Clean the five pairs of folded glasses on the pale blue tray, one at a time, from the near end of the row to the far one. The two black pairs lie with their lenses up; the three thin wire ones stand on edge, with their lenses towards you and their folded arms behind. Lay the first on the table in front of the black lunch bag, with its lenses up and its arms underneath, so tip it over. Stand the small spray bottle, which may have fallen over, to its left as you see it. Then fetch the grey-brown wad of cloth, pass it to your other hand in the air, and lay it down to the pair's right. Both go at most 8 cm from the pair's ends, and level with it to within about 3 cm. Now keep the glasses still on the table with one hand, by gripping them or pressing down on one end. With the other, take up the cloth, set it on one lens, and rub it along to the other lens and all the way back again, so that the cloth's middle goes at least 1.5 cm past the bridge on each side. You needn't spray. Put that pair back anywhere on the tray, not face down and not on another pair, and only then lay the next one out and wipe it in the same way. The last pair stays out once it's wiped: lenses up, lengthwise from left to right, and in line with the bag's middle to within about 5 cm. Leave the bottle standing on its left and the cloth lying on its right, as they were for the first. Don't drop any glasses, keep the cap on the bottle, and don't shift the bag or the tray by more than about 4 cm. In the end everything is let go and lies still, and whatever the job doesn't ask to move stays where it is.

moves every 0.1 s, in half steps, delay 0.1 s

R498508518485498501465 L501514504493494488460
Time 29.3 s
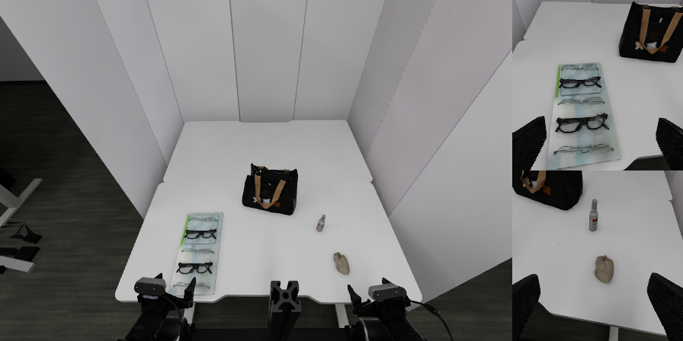C546 R579683311489553584599495516101 L437676312515548586599494487101

R495516534470496500465 L503526508484486474460
R493520551460494500480 L504536511476480464460
R491516558458494500500 L505538513473478461479
R491516569460494500500 L505538513473476461492
R490518578460496500500 L505538513474476463500
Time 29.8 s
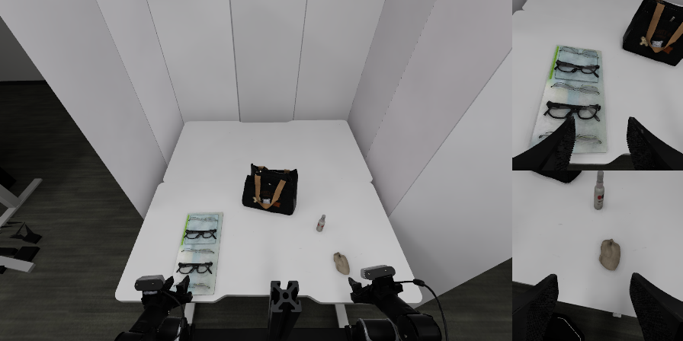C546 R578688318487573568598500519067 L437682313515556581597475499047

R490520584465498498500 L505532513476476468500
R491522588469502496500 L505528513477478472500
R498522582475504494500 L503522514479480478500
R496522584481504494500 L504522511480482480500
R495524587485504495500 L504522511480480480500
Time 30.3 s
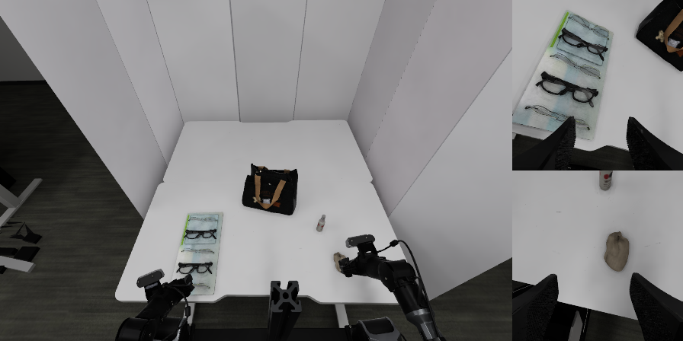C546 R576694332486588546598505520067 L438688315515567573589459520046

R493524587486504497500 L506522511480480480500
R494526589490504495500 L506522511480480480500
R494526589492504496500 L506522511478478480500
R494528589494504496500 L506522511479478482500
R494526589 L506522511479478482500
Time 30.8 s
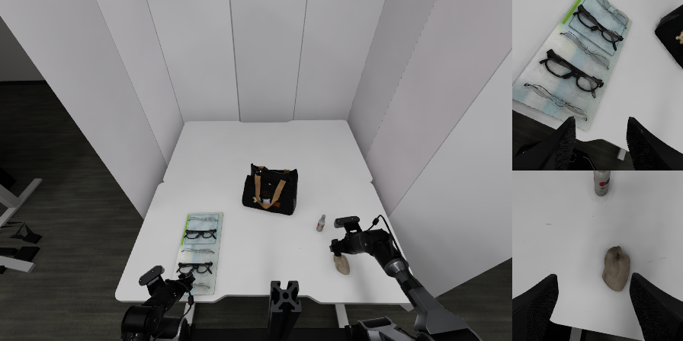C546 R574701349489593535598505517067 L438693317513575564579453539046

R493526592501504496500 L508522510477480485500
R492526590503504497500 L507524508478480487500
R492526590503506497500 L507524508476480487500
R492528590506504498500 L509524507476476487500
R494528589506504498500 L503522509478474491500
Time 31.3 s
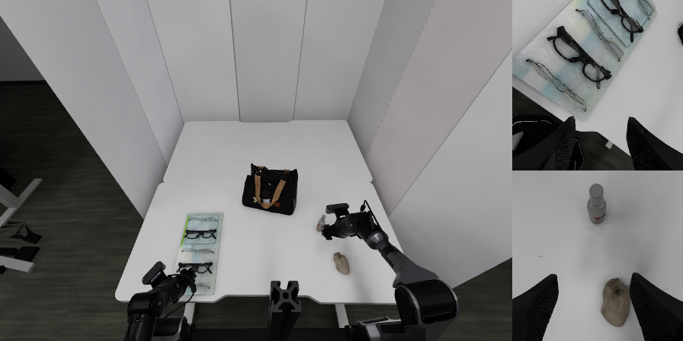C546 R572707367492594534599504513067 L439698318515585551566453559046

R497518563506502498500 L498522513476466494500
R500508534 L497524516472464493500
R502502516 L502526516471462491500
R502500510 L504526518471464491500
R502498510 L506528517472460493500
